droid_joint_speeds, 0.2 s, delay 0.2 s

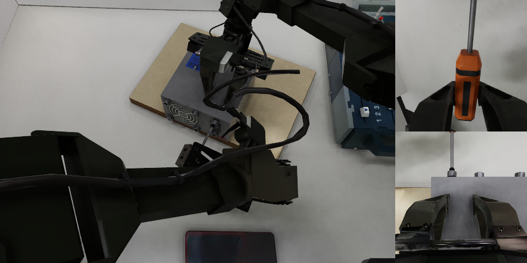R joints 24 39 -18 23 87 -135, 375 -21 127, -43 24 -87, 43 90 3, 30. L joints -67 31 13 30 81 -59, 215 37 101, 27 64 -72, -30 -66 -69, 24. Camera 22 -6 677, 44 4 -89, 2 -100 -4

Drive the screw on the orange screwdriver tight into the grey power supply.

[0.00, 0.01, -0.01, -0.01, 0.01, -0.02, 0.58, -0.07, -0.12, 0.18, -0.06, -0.08, -0.06, 1.00]
